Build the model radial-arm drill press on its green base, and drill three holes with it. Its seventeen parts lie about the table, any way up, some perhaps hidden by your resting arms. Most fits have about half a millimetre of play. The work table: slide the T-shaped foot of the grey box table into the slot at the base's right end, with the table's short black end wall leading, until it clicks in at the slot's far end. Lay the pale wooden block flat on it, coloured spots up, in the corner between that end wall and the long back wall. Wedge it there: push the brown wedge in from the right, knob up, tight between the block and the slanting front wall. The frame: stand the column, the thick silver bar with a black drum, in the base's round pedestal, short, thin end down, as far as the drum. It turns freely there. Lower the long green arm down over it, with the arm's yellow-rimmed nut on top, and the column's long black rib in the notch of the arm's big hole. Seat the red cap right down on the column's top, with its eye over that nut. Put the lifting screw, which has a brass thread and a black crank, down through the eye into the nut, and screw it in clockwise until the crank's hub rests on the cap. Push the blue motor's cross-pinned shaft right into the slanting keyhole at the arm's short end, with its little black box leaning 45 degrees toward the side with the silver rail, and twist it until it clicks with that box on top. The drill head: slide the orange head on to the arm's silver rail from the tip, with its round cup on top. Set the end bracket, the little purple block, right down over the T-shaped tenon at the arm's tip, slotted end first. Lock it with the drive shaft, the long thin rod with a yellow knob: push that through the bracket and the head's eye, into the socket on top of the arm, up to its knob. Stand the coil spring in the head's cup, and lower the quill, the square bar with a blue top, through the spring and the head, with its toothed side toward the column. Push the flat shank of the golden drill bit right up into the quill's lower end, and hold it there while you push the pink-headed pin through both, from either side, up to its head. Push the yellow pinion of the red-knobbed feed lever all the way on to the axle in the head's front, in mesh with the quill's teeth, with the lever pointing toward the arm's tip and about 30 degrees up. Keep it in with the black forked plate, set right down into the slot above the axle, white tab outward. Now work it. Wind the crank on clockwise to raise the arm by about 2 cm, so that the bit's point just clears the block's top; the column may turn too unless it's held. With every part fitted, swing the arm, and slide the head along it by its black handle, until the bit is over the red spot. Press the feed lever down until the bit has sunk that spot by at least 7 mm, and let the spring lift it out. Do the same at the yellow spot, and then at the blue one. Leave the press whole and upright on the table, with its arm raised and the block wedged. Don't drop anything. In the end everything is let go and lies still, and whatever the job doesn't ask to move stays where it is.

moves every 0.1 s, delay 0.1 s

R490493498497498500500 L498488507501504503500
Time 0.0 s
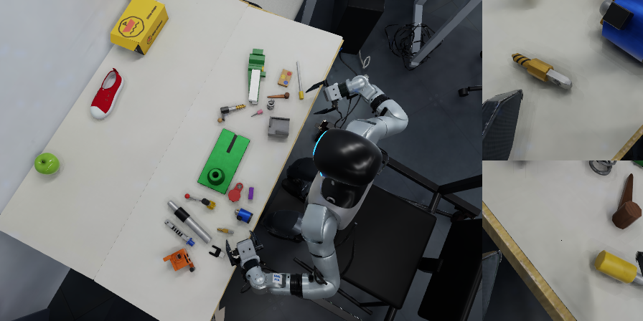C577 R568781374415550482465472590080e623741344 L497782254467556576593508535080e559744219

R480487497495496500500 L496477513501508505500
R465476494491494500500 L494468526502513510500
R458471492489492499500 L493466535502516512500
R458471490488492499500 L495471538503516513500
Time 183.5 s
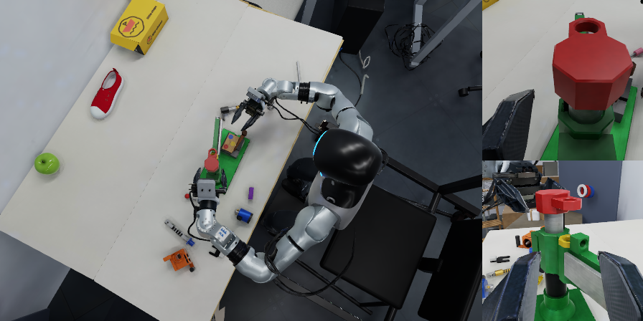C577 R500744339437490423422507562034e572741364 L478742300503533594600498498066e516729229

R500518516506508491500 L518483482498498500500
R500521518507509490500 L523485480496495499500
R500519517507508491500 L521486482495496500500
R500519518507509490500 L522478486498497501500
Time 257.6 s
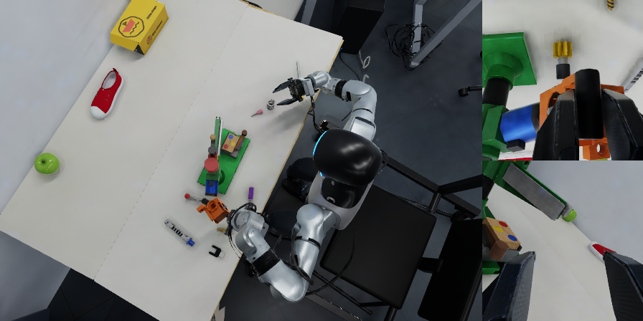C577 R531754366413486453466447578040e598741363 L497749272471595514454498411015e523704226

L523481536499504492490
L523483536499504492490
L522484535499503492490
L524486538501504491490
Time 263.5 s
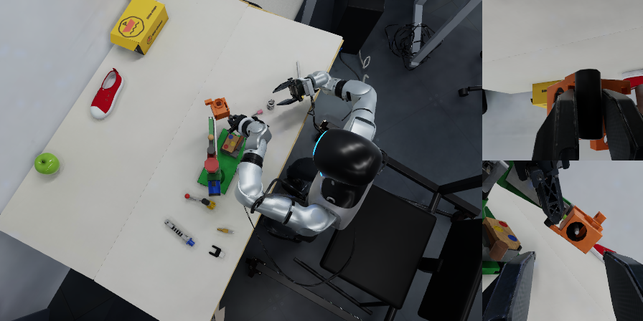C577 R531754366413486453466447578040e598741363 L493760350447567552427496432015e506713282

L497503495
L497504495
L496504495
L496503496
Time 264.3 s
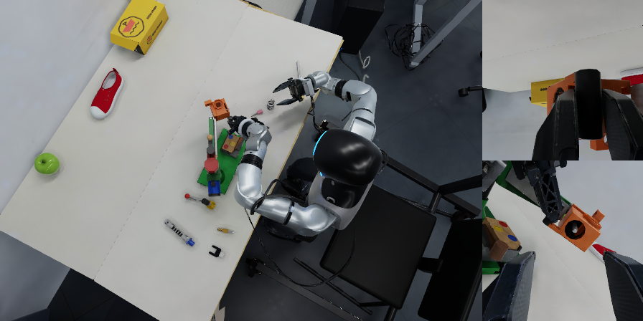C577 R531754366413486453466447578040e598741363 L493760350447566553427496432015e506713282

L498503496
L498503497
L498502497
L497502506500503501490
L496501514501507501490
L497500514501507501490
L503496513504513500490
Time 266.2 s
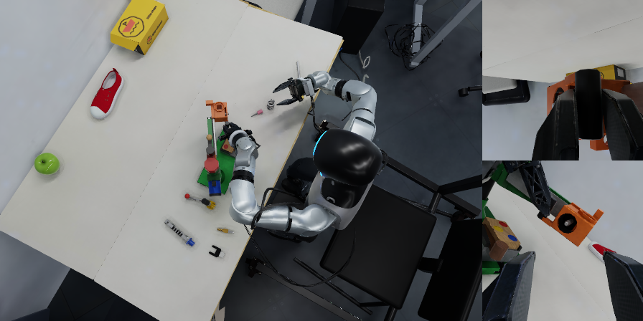C577 R531754366413486453466447578040e598741363 L491760346462562569411496454015e502712271

L505496505502503499490
L505496505502502499490
L504496505
L504496504
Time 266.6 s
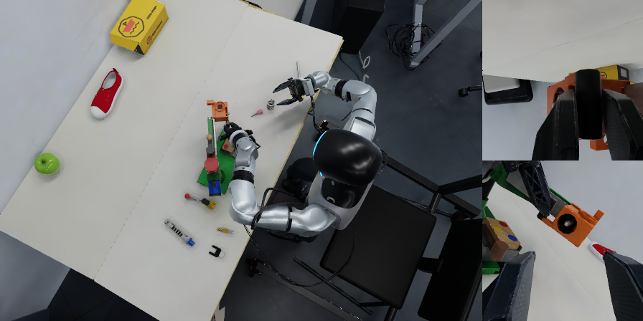C577 R531754366413486453466447578040e598741363 L491760346463562569411497455015e502712271

L503496504
L503497503
L502498502
hold
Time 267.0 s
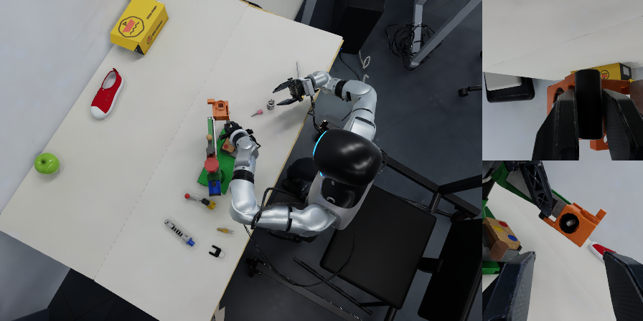C577 R531754366413486453466447578040e598741363 L492760347464561570410498456015e502712271

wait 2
L499501500498500498490
L498503501497499496490
L497503499497499496490
L497503498498499498490
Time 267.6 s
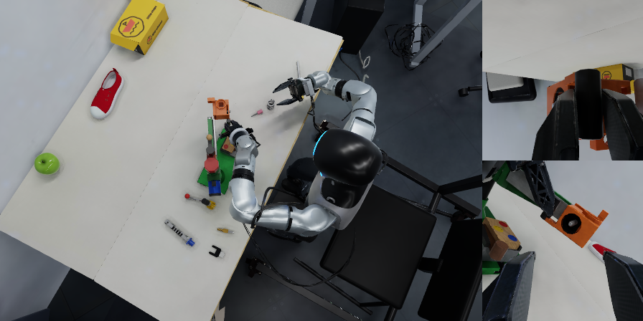C577 R531754366413486453466447578040e598741363 L492760347465563570410499456015e502711272

L498501497
L497500498
L497500498
L498500498
L498501498
L498501498
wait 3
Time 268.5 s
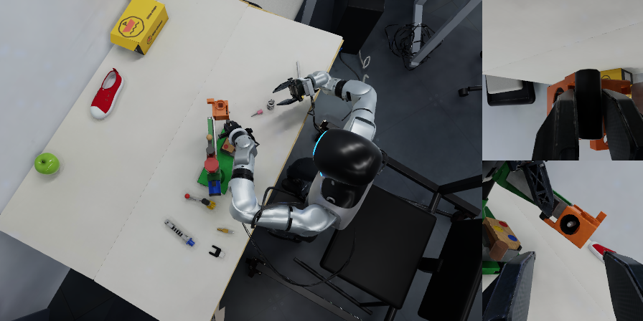C577 R531754366413486453466447578040e598741363 L492760347466564569410500456015e502711272

hold
L499501500
L498501501500499499490
L498501500
L499501499
L502501499
L502501499
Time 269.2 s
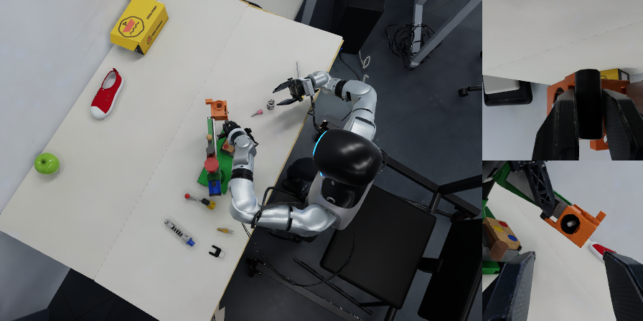C577 R531754366413486453466447578040e598741363 L491760347465564569411500455015e502711272

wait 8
L499500500
L498501499
L500500498
L501500497501500499490
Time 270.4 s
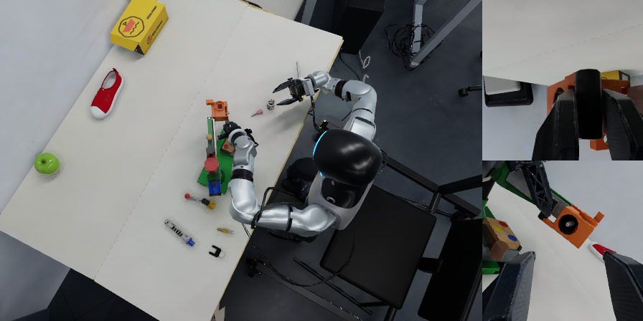C577 R531754366413486453466447578040e598741363 L491760346465564569411500454015e502711271

L502500495
L502500493
L502500494
L502502493
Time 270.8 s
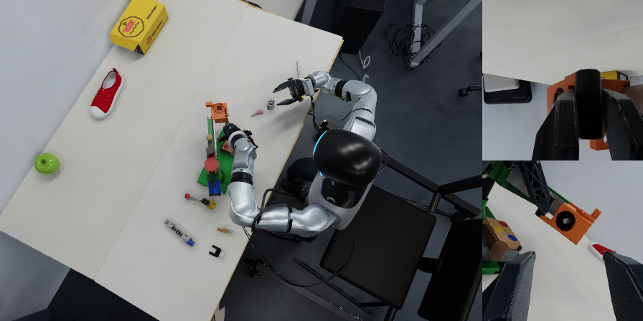C577 R531754366413486453466447578040e598741363 L492760345467563570411503455015e502711269

L500503491498500500490
L499504490
L497505488497499501490
L500500500500500500490
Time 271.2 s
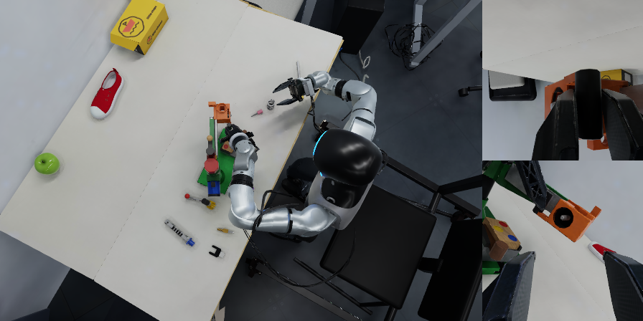C577 R531754366413486453466447578040e598741363 L493759343468563571410504456015e502711268

L500500500
hold
hold
hold
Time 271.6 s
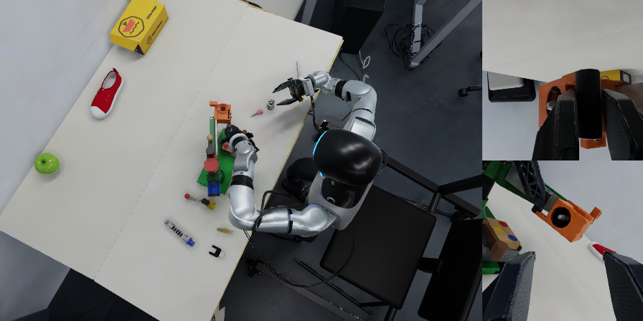C577 R531754366413486453466447578040e598741363 L493759343467563571410503456015e502711268

hold
L501500501500498501490
L502501503500495501490
L501501500500496501490
L502501496
L500500493
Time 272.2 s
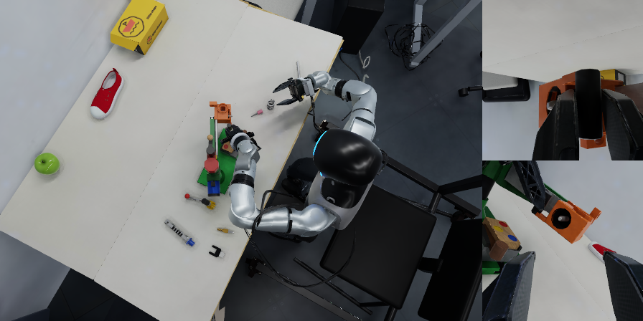C577 R531754366413486453466447578040e598741363 L493759343465562570412503453015e502712268

L499502491
L498503489
L500500500500500500490
L500500500
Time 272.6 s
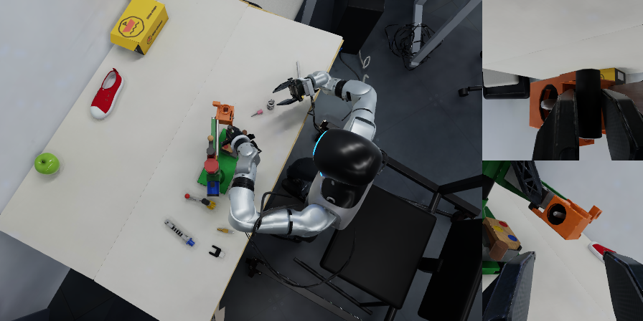C577 R531754366413486453466447578040e598741363 L493759341465562570412503453015e502711266

hold
hold
hold
hold
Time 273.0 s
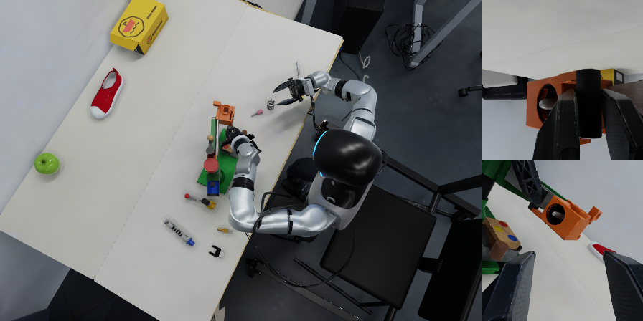C577 R531754366413486453466447578040e598741363 L493759341464562570412503452014e502712267

L502500503501495500490
L503501505501489500490
L503500505502489500490
L502499501501494500490
L501500496
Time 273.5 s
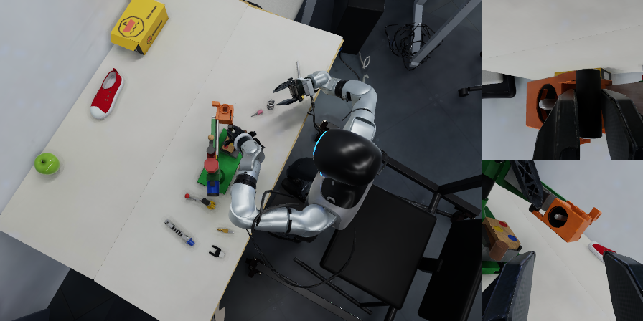C577 R531754366413486453466447578040e598741363 L494759343458561567417503444014e502713268

L501501494
L499501491
L498503490
L497503489
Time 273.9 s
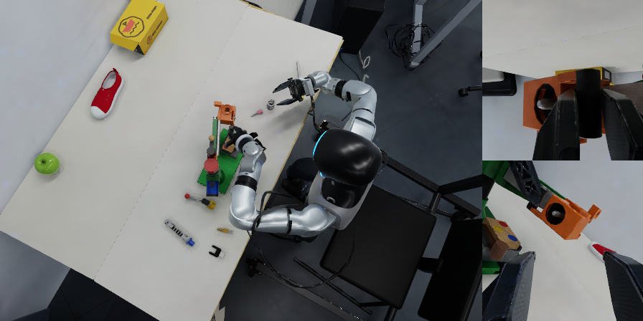C577 R531754366413486453466447578040e598741363 L494759341458561568417504445014e501713267

L498503490
L500500500500500500490
L500500500500500500490
hold
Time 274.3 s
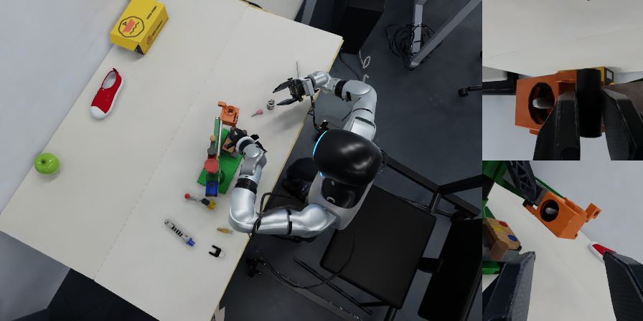C577 R531754366413486453466447578040e598741363 L495759340459561568416505446014e501713266

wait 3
L501500501
L502500503500501500490
L502500506
L503500508
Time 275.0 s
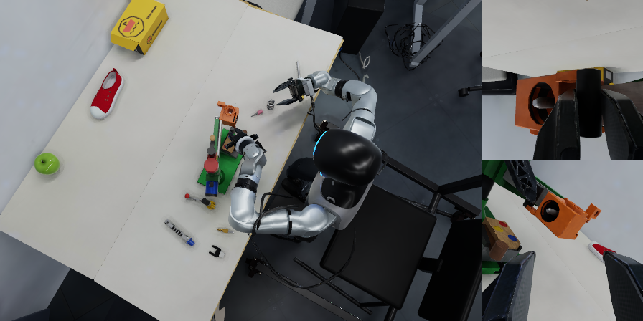C577 R531754366413486453466447578040e598741363 L495759340459561568416504446014e501713266

L502499509
L503498510
L502498510
L502499510
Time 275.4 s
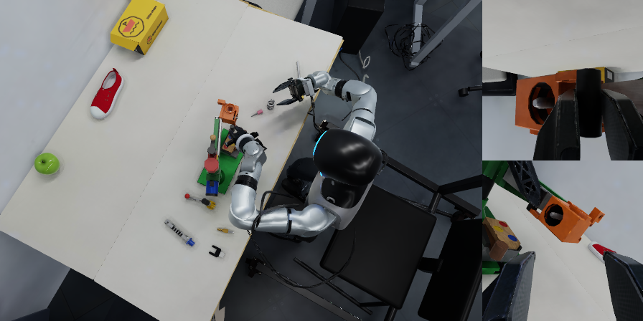C577 R531754366413486453466447578040e598741363 L495759343459561568416504446014e502713268

L502499507
L502499504
L502499502
L503500502
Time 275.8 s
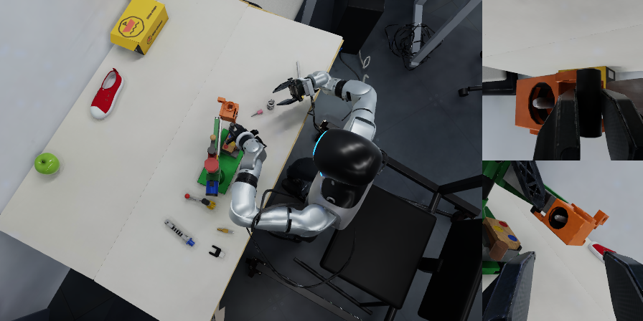C577 R531754366413486453466447578040e598741363 L495759344459561568416504446014e502713270

L503500502
L503499502
L502500502
L501500502
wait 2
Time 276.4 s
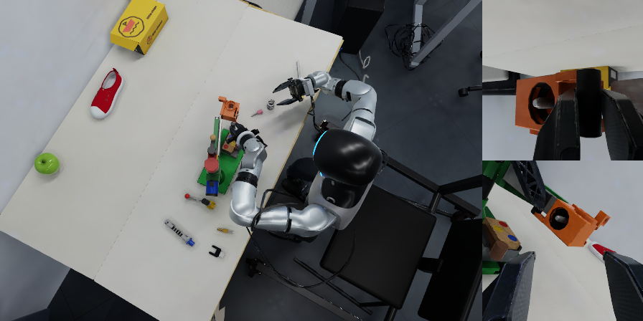C577 R531754366413486453466447578040e598741363 L496759345460561569416504447014e502713270

hold
hold
R496496499505501501518
R491492499509502502518
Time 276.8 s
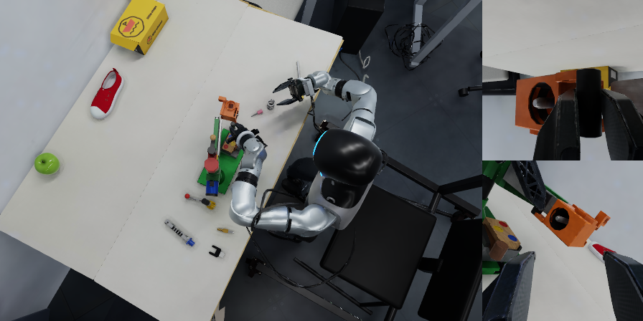C577 R531753366413486454467446578048e598740363 L496759345460561569416504447014e502713270

R485489497515503503510
R481488496518505505500
R479491495521505505500
R478493496522505506500
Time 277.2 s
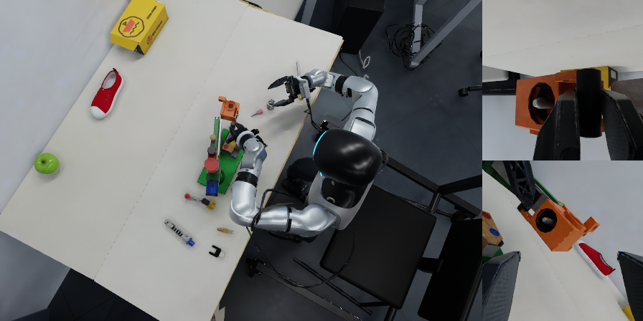C577 R526750365411491456474431567058e598738365 L496759345460561569416504447014e502713270

R477495497522505506500
R477497498522506506500
R478499497522506506500
R478500498522506506500
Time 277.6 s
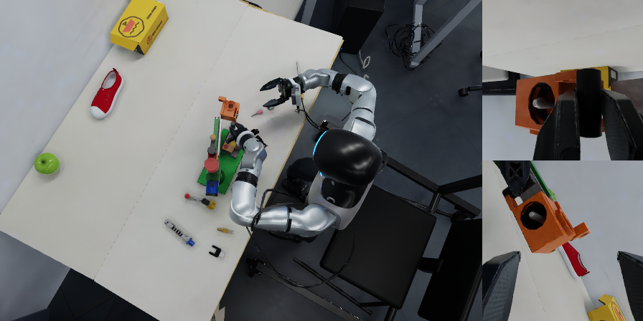C577 R518750365409497460481415549058e597738365 L496759345460561569416504447014e502713270

R477501498522506506500
R477502498522506506500
R478504498522506507500
R480505499520505506500
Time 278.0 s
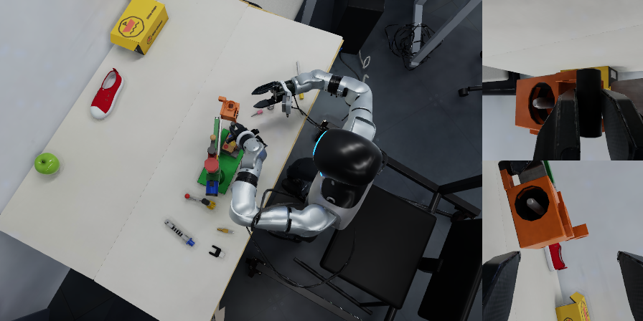C577 R511751364406501465489404527058e594741364 L496759345460561569416504447014e502713270

R485504499515504505500
R488503500512503504500
R491503499509502504500
R491503498508502503500
